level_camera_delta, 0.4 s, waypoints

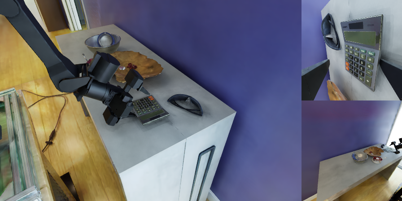R -55 406 472, 70 64 31, -58 76 -29, 86. Camera 454, -3 64 77, 100 4 0

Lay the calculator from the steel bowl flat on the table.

R493498497500500500499
